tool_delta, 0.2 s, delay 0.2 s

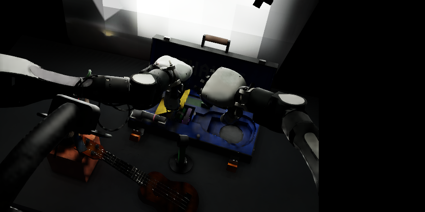R 150 809 651, -41 91 -7, -66 -24 71, 33, tips -48 -101 66, -48 -42 71, -30 -74 2, -42 -74 -12, -52 -71 -29. L 47 823 691, 24 97 -6, 34 -2 94, 16, tips 12 -90 76, 12 -47 77, 18 -73 14, 36 -72 6, 55 -70 -2. Camera 938, 0 77 64, 100 0 0

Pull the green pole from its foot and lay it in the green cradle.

R509472486490518515506t500500500i500500500 L480498547500508500484t500500500i500500500
